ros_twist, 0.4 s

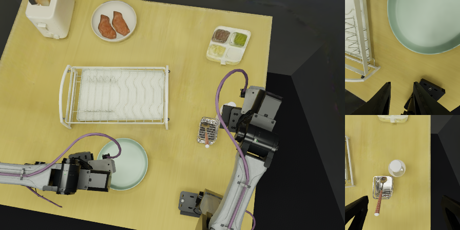R 283 -354 311, 49 -1 -87, 1 -100 2, 90. L 75 116 177, 33 14 -93, -89 -28 -36, 27. Camera 41 -186 1092, 26 5 -97, 17 -99 -1

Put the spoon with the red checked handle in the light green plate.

right_twist: {linear: {x: -0.005, y: 0.008, z: -0.009}, angular: {x: 0.03, y: 0.01, z: -0.02}}
right_gripper: {position: 0.090}
left_twist: {linear: {x: 0.000, y: 0.000, z: 0.000}, angular: {x: 0.00, y: 0.00, z: 0.00}}
left_gripper: {position: 0.027}
